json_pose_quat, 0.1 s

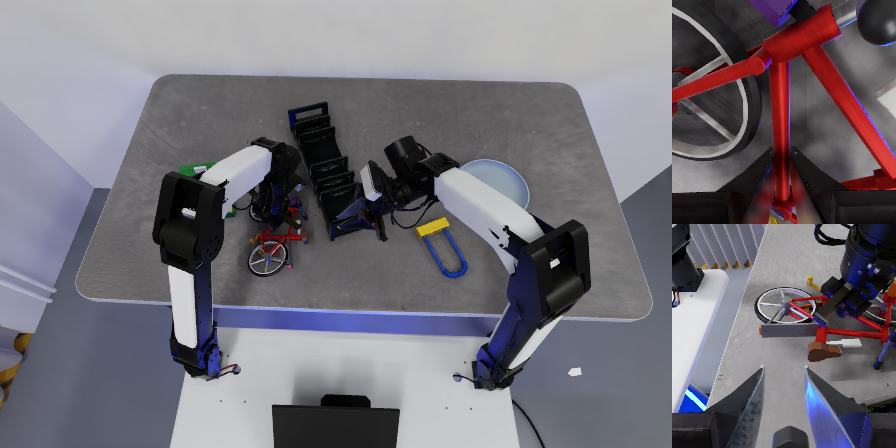R 275 16 173, -21 81 -54, 98 13 -18, 22. L 324 198 32, -17 15 -97, -61 -79 -1, 9. Camera -87 15 852, 46 2 -89, 3 -100 -1
{"right": {"position": [0.275, 0.016, 0.173], "rotation": [0.407, -0.609, -0.633, -0.253], "gripper": 0.022}, "left": {"position": [0.324, 0.198, 0.032], "rotation": [0.043, -0.941, 0.319, 0.105], "gripper": 0.009}}

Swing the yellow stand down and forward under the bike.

{"right": {"position": [0.267, 0.038, 0.169], "rotation": [0.464, -0.648, -0.571, -0.198], "gripper": 0.021}, "left": {"position": [0.324, 0.198, 0.044], "gripper": 0.000}}
